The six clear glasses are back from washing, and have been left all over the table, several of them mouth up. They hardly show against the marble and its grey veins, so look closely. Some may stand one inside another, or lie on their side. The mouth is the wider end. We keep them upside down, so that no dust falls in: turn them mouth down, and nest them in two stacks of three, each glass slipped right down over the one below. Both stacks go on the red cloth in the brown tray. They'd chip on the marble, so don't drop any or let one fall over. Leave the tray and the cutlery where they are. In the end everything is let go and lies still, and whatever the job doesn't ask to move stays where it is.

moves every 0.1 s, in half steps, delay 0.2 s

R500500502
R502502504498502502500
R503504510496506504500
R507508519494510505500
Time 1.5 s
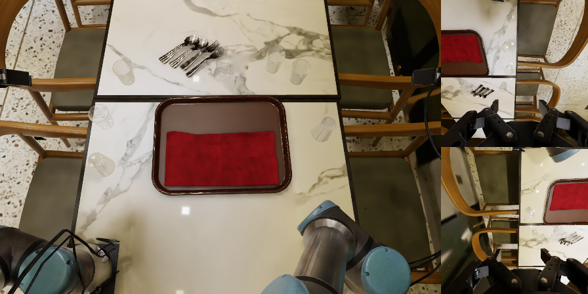C570 R606641342501587549400501501088 L384643342501588547400501500088

R510512529489516507500
R511518539487520509500
R512522549483524511500
R511528559481528510500
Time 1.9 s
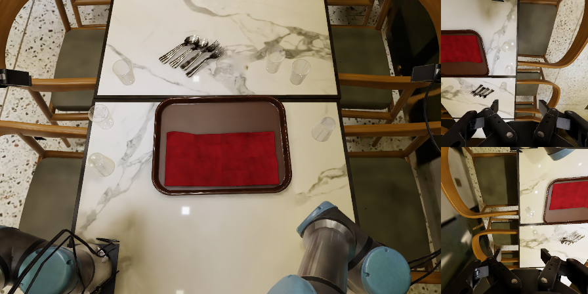C570 R607642343501588547400499505088 L384643342501588547400501500088

R510534571479532510500
R505542583477536510500
R500550594477540508500
R494558604477544506500
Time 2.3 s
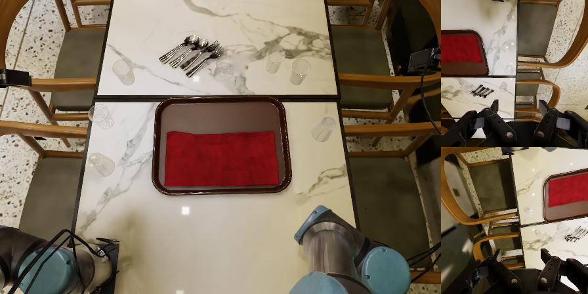C570 R608646350502592540401495516088 L384643342501588547400501500088

R485566615478546502500
R476574624478550498500
R463582633480550494500
R449590638483552493500
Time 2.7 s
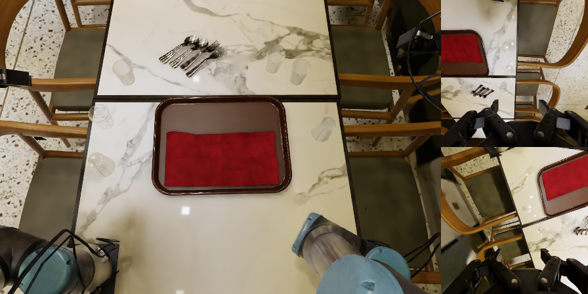C570 R608652362505595530406494534088 L384643342501588547400501500088

R434598643485552489500
R420608644489552485500
R404614645493552481500
R390622642498552480500
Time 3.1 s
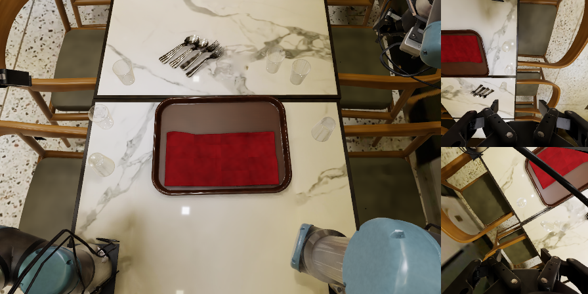C570 R603663378513597520415500553088 L384643342501588547400501500088

R377626636502550478500
R365630627506548476500
R356632619510546475500
R349634606514544475500
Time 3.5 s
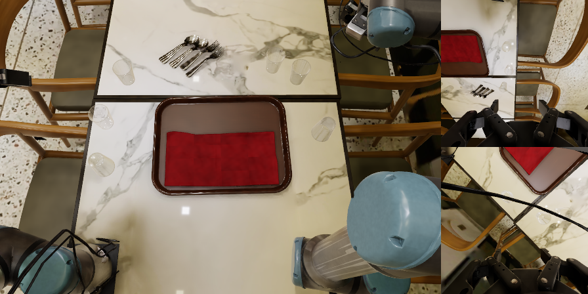C570 R591677395524596514429508570088 L384643342501588547400501500088

R344632596518540475500
R343630582520536476500
R344626570522532478500
R351620558524530480500
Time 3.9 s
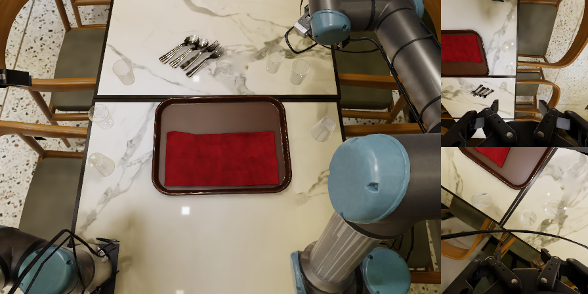C570 R573692408536592513444511582088 L384643342501588547400501500088

R358612547524526482500
R371602536523522484500
R383590527521518486500
R400576518519516488500
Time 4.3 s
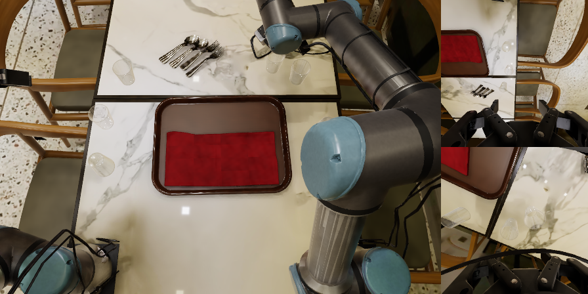C570 R555707416546587516456507590088 L384643342501588547400501500088

R421562514517512491500
R443544509513508493500
R463530505508506497500
R478518504
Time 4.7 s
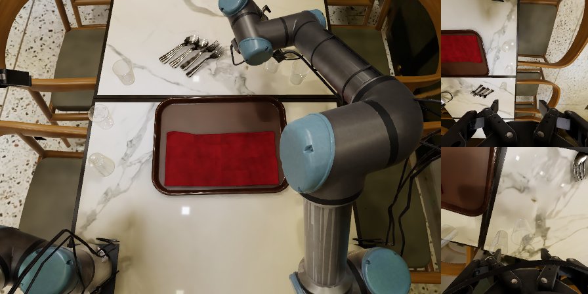C570 R543716418552583519463502593088 L384643342501588547400501500088

R488510503
R494506502
R496502502
hold
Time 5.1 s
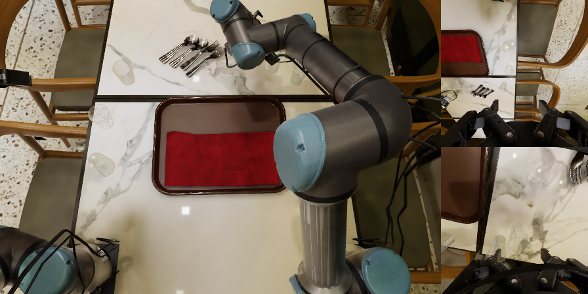C570 R540719419553582520464500593088 L384643342501588547400501500088

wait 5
R504506500
R506512500
R510522501
R514532501
R516540501
R518544501
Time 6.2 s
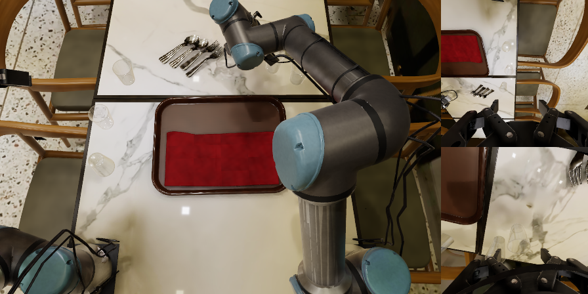C570 R540720419553582521465499594088 L384643342501588547400501500088

R518546503
R518546503
R518548505
R516548505
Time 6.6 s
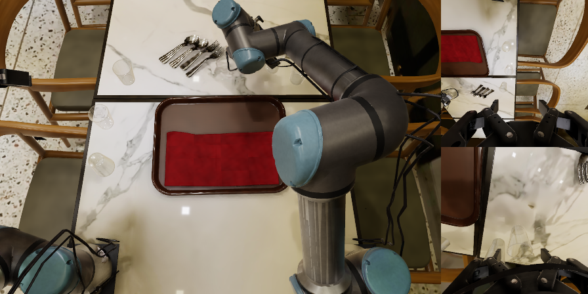C570 R541725419553582521465499594088 L384643342501588547400501500088

R514542503
R512536503
R510520501498500500460
R508506501498500500460
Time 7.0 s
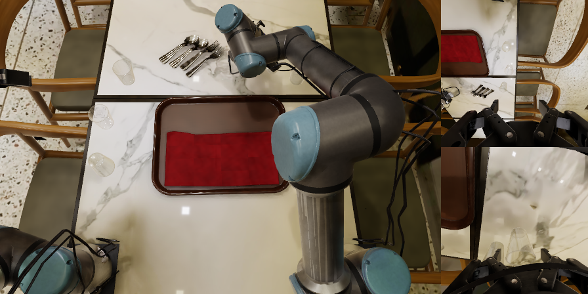C570 R543730420553582521465499594088 L384643342501588547400501500088

R506496500500500500460
R504488500
R502482500500500500460
R502476500500500500460
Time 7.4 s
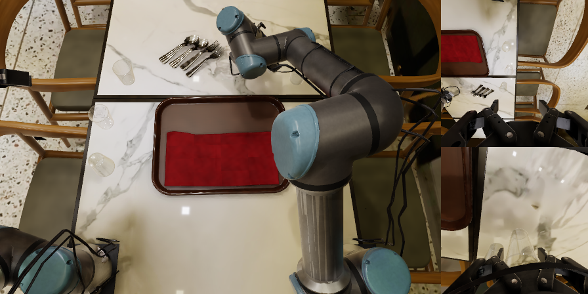C570 R544732420553582520465500594071 L384643342501588547400501500088

R502468500500500500460
R500462502500500500460
R500458502
R500456502
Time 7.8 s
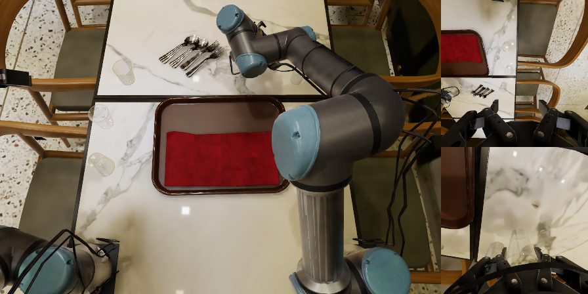C570 R544730420554582520465501594065 L384643342501588547400501500088

R502454502
R502452502
R502452502
R502452502
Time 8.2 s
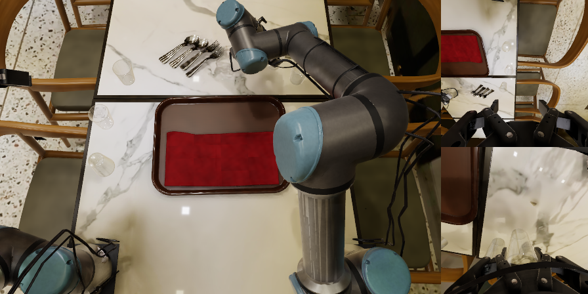C570 R544726420554582520465501594065 L384643342501588547400501500088

R502452502
R502452500
R502462500
R502472500
